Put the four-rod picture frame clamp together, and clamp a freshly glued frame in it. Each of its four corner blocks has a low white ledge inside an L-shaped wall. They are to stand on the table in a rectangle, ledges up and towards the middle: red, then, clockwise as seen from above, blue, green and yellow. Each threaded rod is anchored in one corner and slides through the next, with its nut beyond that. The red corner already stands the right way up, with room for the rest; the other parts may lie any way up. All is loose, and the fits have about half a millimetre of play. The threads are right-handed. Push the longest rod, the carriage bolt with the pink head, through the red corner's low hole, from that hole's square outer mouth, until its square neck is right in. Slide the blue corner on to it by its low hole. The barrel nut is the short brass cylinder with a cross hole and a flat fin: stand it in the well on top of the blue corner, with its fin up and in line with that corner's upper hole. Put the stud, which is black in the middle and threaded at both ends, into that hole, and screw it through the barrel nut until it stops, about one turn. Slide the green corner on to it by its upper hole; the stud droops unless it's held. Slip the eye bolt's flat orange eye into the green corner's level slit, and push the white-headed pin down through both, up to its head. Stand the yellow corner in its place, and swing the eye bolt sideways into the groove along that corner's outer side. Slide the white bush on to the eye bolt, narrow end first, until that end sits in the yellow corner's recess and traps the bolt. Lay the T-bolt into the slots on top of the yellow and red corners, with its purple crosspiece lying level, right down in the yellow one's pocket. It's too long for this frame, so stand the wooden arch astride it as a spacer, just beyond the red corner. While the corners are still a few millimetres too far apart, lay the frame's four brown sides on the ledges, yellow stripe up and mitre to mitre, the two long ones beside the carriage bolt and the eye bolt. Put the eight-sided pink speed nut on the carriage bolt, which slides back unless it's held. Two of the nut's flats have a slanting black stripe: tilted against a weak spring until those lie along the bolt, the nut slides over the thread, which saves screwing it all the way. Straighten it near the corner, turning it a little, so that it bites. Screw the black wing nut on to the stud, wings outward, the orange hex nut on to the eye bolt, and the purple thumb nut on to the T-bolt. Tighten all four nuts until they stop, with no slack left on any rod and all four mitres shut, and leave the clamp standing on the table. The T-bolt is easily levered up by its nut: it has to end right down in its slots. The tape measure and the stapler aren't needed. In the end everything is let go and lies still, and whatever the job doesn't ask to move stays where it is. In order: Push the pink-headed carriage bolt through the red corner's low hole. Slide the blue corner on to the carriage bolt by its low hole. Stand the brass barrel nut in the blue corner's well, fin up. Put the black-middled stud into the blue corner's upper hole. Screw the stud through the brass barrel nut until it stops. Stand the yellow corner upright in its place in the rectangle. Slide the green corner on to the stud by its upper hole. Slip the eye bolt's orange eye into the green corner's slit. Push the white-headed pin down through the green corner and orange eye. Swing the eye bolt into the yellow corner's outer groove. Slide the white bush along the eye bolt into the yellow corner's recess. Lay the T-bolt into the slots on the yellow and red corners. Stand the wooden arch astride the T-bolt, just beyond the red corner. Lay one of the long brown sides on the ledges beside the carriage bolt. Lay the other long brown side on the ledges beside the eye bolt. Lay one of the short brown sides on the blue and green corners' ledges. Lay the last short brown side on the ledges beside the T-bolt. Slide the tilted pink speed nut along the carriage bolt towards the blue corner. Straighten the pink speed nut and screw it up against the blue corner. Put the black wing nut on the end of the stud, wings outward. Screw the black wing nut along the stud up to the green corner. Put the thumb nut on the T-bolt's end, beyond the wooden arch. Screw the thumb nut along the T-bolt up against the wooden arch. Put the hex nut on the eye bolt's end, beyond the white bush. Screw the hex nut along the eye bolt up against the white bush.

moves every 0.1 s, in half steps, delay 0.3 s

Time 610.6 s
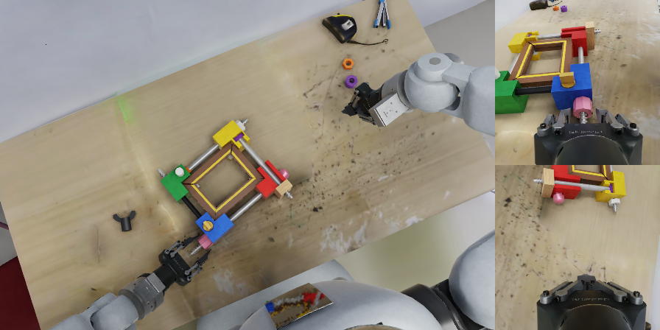C578 R556779341465593514444467576000e650665288 L476806269555564553566505425042e393683191

L493504506476500479500
L493504508476500479500
L489506506474498479500
L491506505474500479500
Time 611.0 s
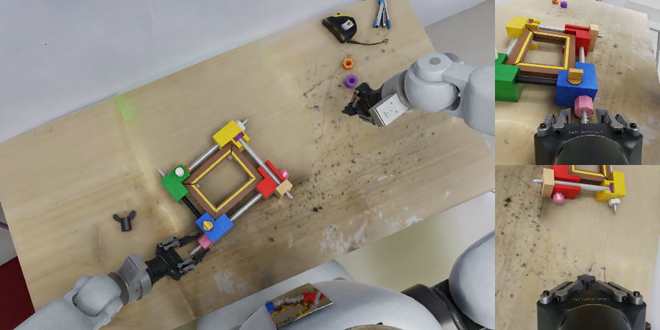C578 R556779341465593514444467576000e650665288 L476806268567563540564479426042e394685194

L490508504475500481500
L493506506475498481500e512530522
L496504505474498479500e515534521
L501498503479500483500
